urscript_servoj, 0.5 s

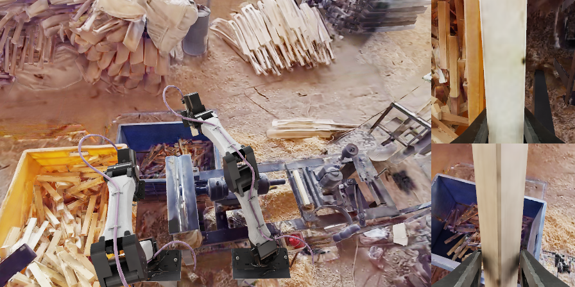R joints 27 134 121 -31 6 5, 571 68 775, 69 23 -68, 33 -94 1, 31. L joints 12 68 54 -68 -14 6, 196 282 752, 10 26 -96, 13 -96 -24, 22. Camera -165 -2 1616, 57 -4 -82, -3 -100 3
servoj([0.4730, 2.3324, 2.1184, -0.5409, 0.1042, 0.0823]) # right
rq_move(168) # right
servoj([0.2126, 1.1867, 0.9453, -1.1801, -0.2357, 0.1073]) # left
rq_move(194) # left

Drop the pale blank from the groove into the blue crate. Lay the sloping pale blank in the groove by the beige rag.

servoj([0.4487, 2.4594, 2.0621, -0.3256, 0.0463, 0.0338]) # right
rq_move(187) # right
servoj([-0.1733, 1.1567, 0.9050, -1.3010, -0.2846, -0.3209]) # left
rq_move(208) # left
